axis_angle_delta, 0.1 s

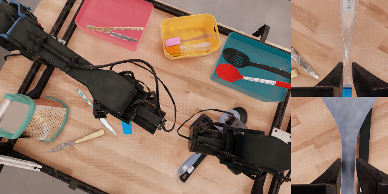R -61 -200 97, 1 -1 -100, -39 -92 1, 14. L -66 81 108, 0 1 -100, 47 -88 -1, 9. Camera -102 6 700, 15 6 -99, 39 -92 0

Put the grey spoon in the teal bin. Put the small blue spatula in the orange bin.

right position: 3.3 -0.8 0.4; rotation: -0.06 0.12 0.99 9.4; gripper: 0.0
left position: 3.9 -0.9 0.7; rotation: -0.09 -0.33 -0.94 9.0; gripper: 0.0
